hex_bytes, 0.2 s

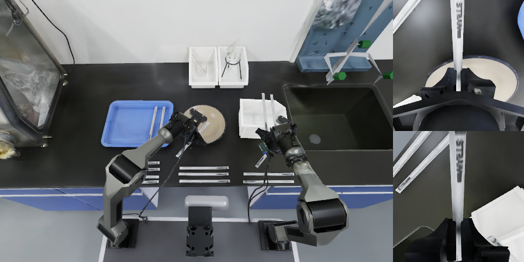R 293 821 388, 17 96 24, -74 -4 67, 5. L -27 880 461, 16 96 22, -77 -2 64, 5. Camera 970, -1 87 49, 100 1 0

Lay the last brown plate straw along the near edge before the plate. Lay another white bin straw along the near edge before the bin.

8B973787386380B93DFFF85E74480E85C805954FFF
